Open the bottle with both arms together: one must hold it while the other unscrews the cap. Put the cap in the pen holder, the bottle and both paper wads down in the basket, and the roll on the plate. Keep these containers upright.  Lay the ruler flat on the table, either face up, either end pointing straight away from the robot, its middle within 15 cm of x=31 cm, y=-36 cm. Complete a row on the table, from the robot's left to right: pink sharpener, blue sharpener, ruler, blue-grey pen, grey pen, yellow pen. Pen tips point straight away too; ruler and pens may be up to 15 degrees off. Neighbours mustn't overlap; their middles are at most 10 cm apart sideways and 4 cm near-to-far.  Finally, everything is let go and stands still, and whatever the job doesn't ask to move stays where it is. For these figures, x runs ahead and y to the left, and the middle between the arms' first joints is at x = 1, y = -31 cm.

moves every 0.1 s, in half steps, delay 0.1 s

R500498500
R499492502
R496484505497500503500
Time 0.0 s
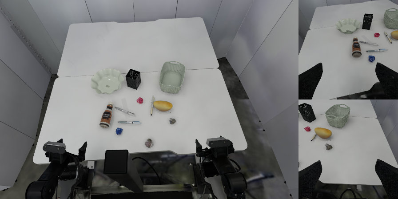C559 R569687312494556582599494511099 L422682307507552585599504489099

R493472508495498507500
R491458514495498509500
R487450517494500511500
R486442525493500512500
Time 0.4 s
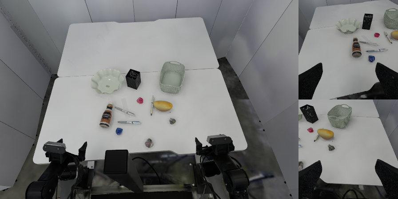C559 R568684313491558581599498512099 L422682307507552585599504489099

R482438532491500512500
R474432539490500515500
R471428549489500513500
R463426557488500515500
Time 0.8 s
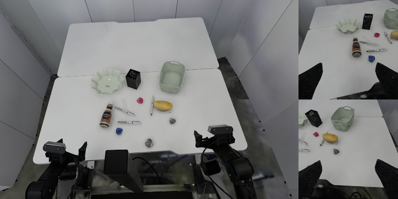C559 R565674318487562577599505513099 L422682307507552585599504489099

R454428566487500517500
R442432574485500516500
R428436582485500518500
R416444590484502515500
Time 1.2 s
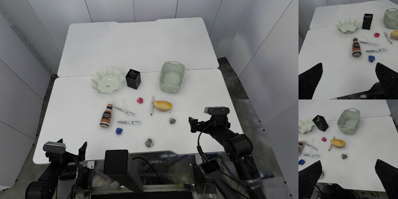C559 R556663329480568571598515513099 L422682307507552585599504489099

R410454596484504513500
R398464598482504513500
R386476598483504511500
R371490596483504511500
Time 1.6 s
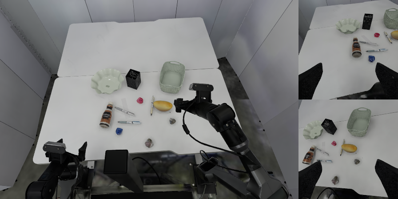C559 R541656344475573563597524510099 L422682307507552585599504489099

R360506592482504508500
R350522584482504508500
R343536575482504508500
R339550563485506507500
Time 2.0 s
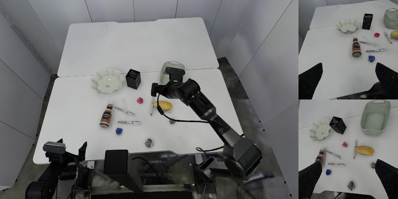C559 R516659359473580554596529505099 L422682307507552585599504489099

R336566553485506505500
R338578539486506503500
R340588527486506503500
R345596514488506504500
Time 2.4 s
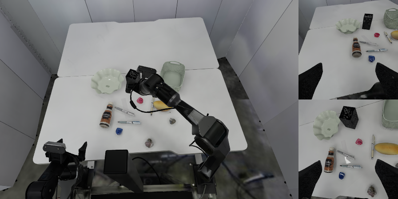C559 R488672367472585545595531500099 L422682307507552585599504489099

R354602502489506502500
R362606490489506502500
R374608482491506501500
R388608474491506501500
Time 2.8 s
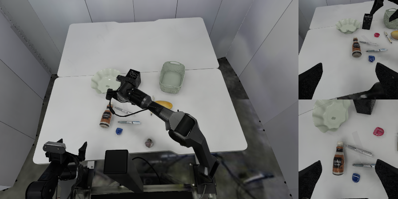C559 R464692366473588539595532495099 L422682307507552585599504489099

R402604471494506500500
R414598467496506500500
R427590468496506500500
R439578470
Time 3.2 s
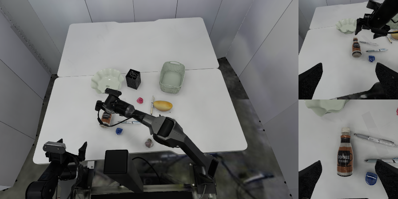C559 R446713359475591534595530489099 L422682307507552585599504489099

R448564474499504502500
R459550478
R467534485501502503500
R479516494
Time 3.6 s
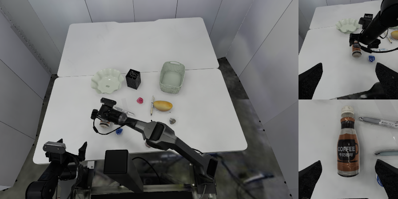C559 R441724354477592532595528487099 L422682307507552585599504489099

R487502501
R494494504
R494492504
R494492504
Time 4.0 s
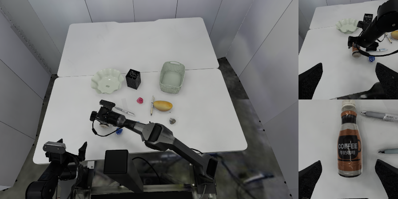C559 R439726354477592532595529487099 L422682307507552585599504489099

R494492504
R496492505
R497494503
R497496503
R497496501
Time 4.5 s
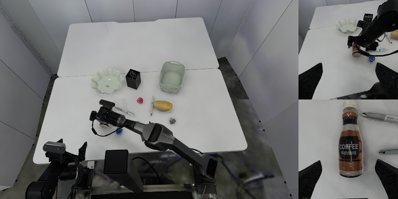C559 R439725354476591533595530487099 L422682307507552585599504489099

hold
hold
hold
R498516506501500498478
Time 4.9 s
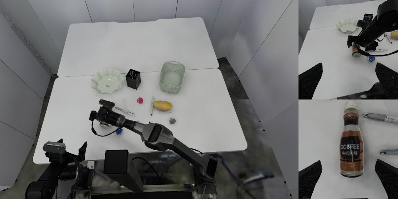C559 R438725354476591533595530487099 L422682307507552585599504489099

R496532511501502498478
R493552519501504498489
R493566525
R493556523
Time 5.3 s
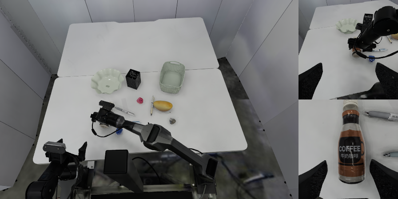C559 R437731355477591534595529487077 L422682307507552585599504489099

R495542518
R501518515
R501504515
R501498513
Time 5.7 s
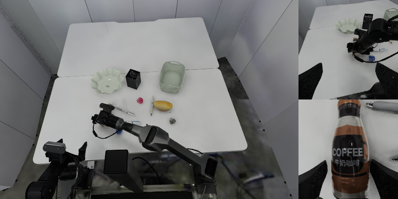C559 R436737356477591533595528487077 L422682307507552585599504489099

R504500512
R506500511
R506500511
R505500508501504498460
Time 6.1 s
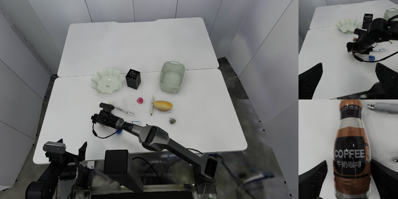C559 R436737357477591534595529486077 L422682307507552585599504489099

R504500506499502497460
R504502500499502497460
R505502498499500497460
R503502497498500499460
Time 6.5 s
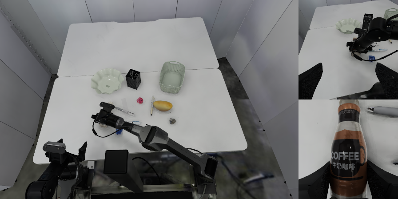C559 R436737358477591534595529486056 L422682307507552585599504489099

R503502499498500499460
R501486498499500502490
R501468498502500505490
R501434498503500508490
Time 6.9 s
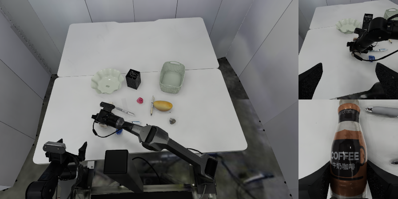C559 R437737357479592534595528485056 L422682307507552585599504489099

R495400502508500514490
R490396503509500516490
R493412502506500513490
R496448500503500508490
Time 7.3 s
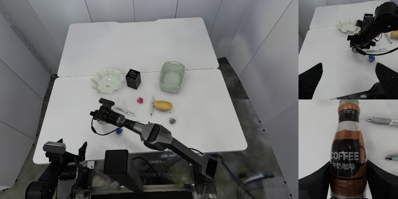C559 R437725358473589536593533486056 L422682307507552585599504489099

R498474499
R498484499
R498484499
R498484499
R498486499
